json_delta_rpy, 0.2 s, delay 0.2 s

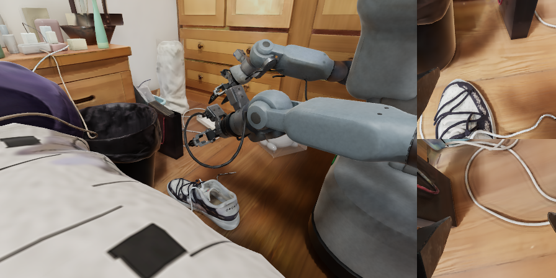R 565 -74 230, 62 12 -77, -15 -95 -27, 86. L 415 216 222, 80 -11 -59, -14 -99 0, 101. Camera 8 694 580, 54 -69 -49, -79 -62 0

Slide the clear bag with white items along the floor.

{"right": {"position": {"x": -0.8, "y": -1.8, "z": -8.6}, "rotation": {"roll": -3.2, "pitch": 2.2, "yaw": 6.5}}}
